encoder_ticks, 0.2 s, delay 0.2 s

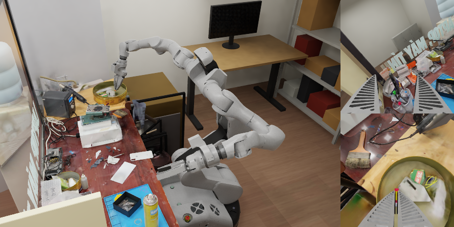R joints 78 -81 -166 -40 54 6 67, 414 -716 108, 32 15 -94, 61 -79 9, 4. L joints 108 37 -88 -127 -39 23 -48, 401 555 409, 95 -11 -29, -25 -82 -52, 98. Base. Camera 612 1376 1275, -24 -79 -56, -96 29 0
2934,1132,159,1587,2658,2119,2807,4,3274,2467,1042,602,1603,2306,1498,98,0,0,2048

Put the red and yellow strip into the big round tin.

2929,1132,159,1586,2664,2120,2808,1,3274,2467,1042,602,1603,2306,1498,100,0,0,2048
